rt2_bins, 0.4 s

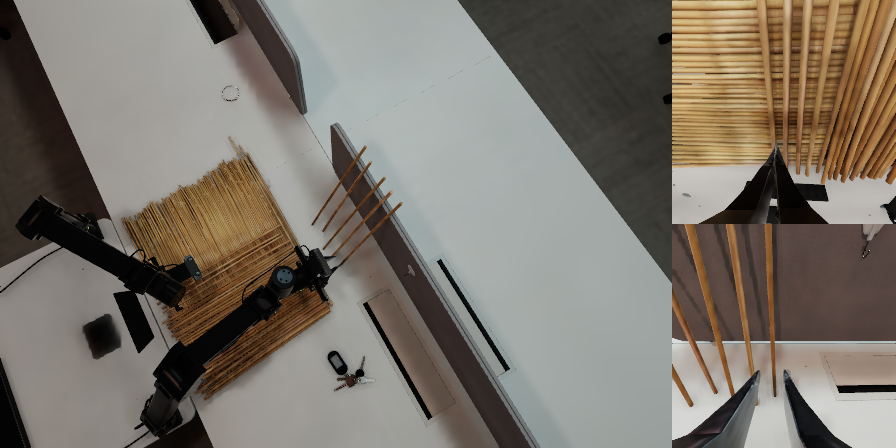R 613 -165 125, 94 0 -35, 0 -100 1, 25. L 175 14 44, 0 2 -100, 3 -100 -2, 0. Camera 542 -332 1303, 11 22 -97, 87 -49 -1

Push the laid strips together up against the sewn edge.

0 128 128 128 128 128 128 179 92 122 131 128 128 128 255
